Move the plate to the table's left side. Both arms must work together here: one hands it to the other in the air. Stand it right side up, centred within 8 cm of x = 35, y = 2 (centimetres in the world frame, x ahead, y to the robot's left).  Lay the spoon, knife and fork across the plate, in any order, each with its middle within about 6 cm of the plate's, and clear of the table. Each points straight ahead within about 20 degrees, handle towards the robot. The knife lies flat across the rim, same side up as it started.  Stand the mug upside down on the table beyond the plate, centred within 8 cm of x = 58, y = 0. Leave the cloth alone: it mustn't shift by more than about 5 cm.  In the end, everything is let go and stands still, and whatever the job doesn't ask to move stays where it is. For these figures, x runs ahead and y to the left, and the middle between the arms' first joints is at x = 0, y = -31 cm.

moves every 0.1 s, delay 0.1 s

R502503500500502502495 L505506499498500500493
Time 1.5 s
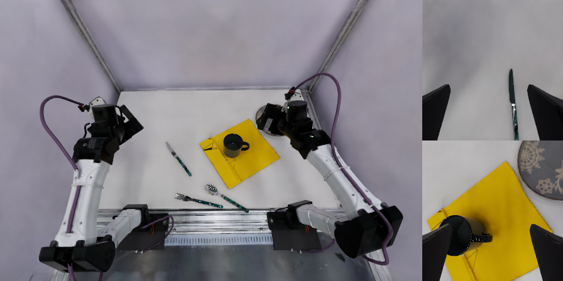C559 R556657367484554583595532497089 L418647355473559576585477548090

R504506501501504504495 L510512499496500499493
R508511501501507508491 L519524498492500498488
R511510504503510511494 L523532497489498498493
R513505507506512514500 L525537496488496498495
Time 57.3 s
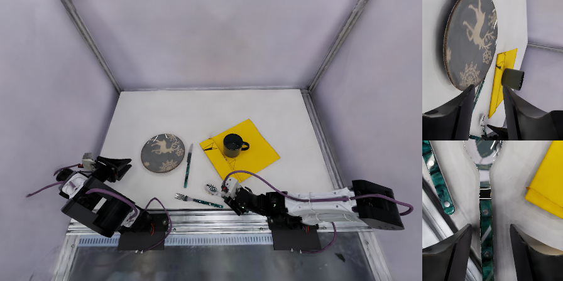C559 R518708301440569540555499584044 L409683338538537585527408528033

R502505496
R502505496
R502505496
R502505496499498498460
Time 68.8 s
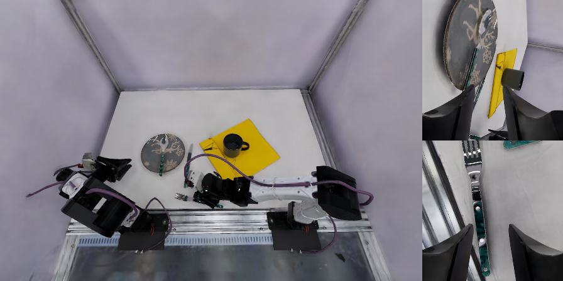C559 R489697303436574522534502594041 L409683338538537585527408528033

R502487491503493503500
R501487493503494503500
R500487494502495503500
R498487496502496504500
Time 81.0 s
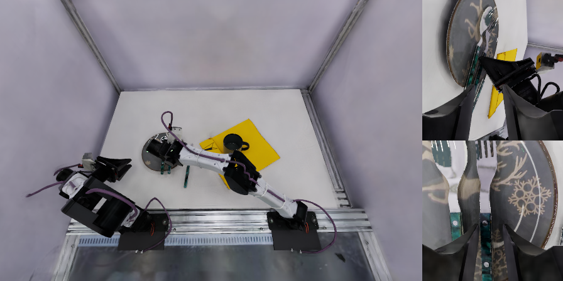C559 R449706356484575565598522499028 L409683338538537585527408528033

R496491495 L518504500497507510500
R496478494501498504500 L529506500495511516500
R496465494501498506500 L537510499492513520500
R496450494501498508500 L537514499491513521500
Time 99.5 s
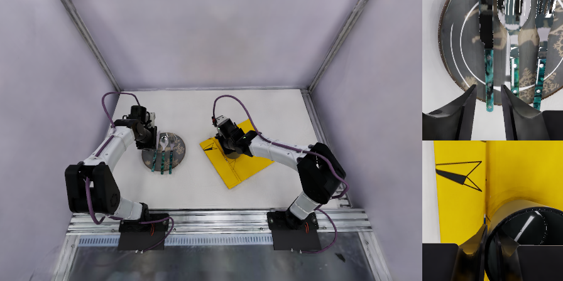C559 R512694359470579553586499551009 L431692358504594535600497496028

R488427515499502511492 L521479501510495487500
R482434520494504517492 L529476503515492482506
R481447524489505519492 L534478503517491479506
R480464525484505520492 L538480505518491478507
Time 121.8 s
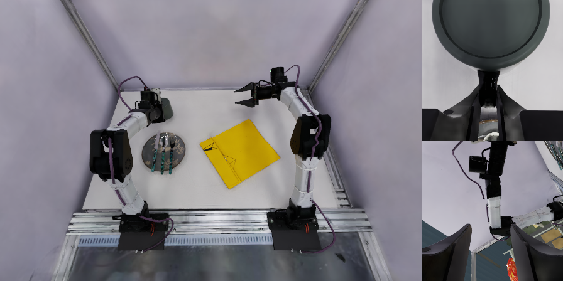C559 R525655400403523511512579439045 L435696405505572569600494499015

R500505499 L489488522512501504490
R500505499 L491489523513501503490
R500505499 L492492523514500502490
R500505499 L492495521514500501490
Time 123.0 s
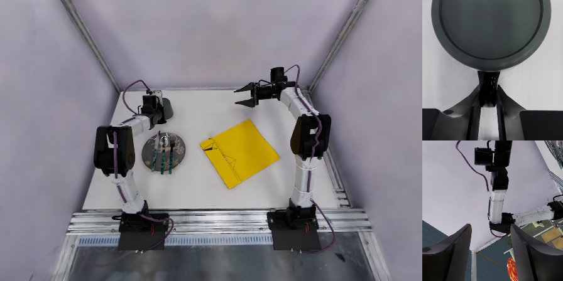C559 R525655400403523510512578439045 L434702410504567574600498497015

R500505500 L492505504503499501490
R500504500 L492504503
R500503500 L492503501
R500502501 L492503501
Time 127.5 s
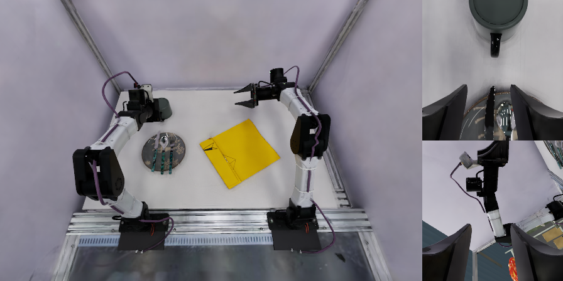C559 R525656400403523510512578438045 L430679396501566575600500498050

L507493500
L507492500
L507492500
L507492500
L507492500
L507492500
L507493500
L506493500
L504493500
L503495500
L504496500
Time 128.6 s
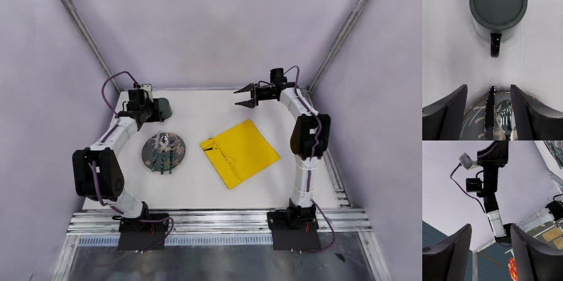C559 R525656400403523510512578438045 L430678396501565576600500498050

L504496500
L504496500
L503496500
L503496500
L503496500
L503497500
L503497500
L503498500
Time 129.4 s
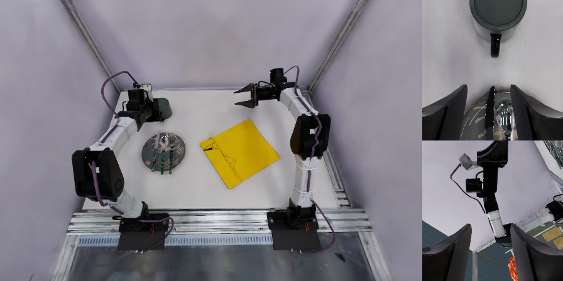C559 R525656400403523510512578438045 L430677396501565576600500498050

L503498500
L503499500
L503500500
L503500500
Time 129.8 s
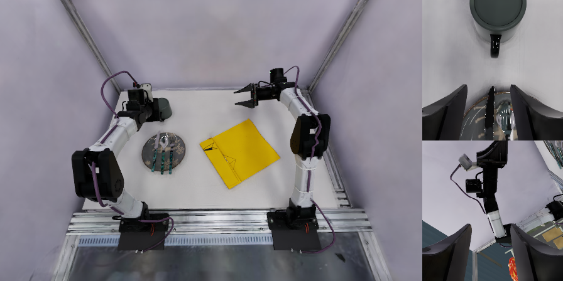C559 R525656400403523510512578438045 L430677396502565576600500498050

L503500500
L503500501
L502499501
L502500501
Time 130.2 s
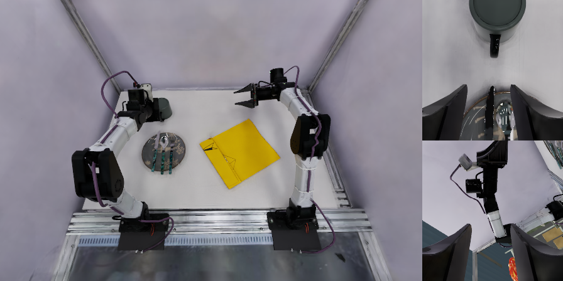C559 R525656400403523510512578438045 L430677396502565576600500498050

hold
hold
hold
hold
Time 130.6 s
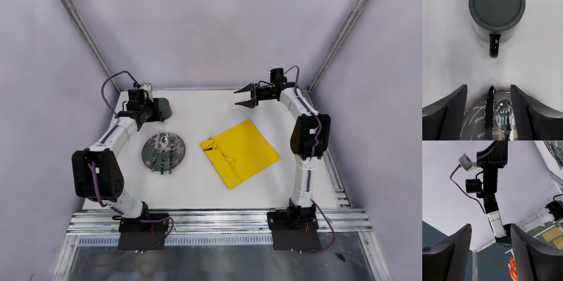C559 R525656400403523510512578438045 L430677396502565576600500498050

hold
hold
hold
hold
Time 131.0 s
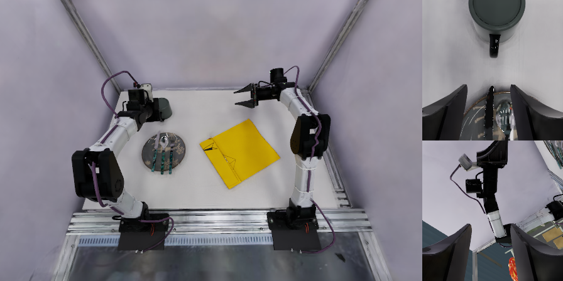C559 R525656400403523510512578438045 L430677396502565576600500498050

done
